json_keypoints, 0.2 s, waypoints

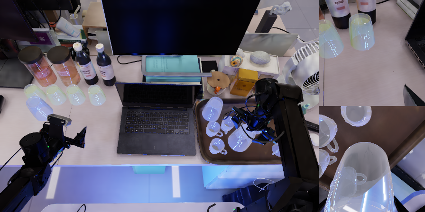R 289 -353 163, -2 -2 -100, -74 -67 3, 61. L 339 271 116, 87 -26 -41, -29 -96 -1, 86. Camera -4 -29 847, 51 -3 -86, -1 -100 2
{"right": {"points": [291.3, -350.5, 282.5, 319.4, -325.5, 161.5, 258.9, -379.8, 163.6]}, "left": {"points": [234.8, 302.3, 166.1, 323.9, 220.3, 115.9, 354.9, 321.2, 117.0]}}

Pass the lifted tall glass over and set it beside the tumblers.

{"right": {"points": [292.5, -290.7, 301.1, 305.1, -277.2, 180.9, 275.3, -304.0, 181.4]}, "left": {"points": [220.1, 269.3, 165.3, 301.2, 176.9, 120.0, 344.1, 273.1, 123.1]}}
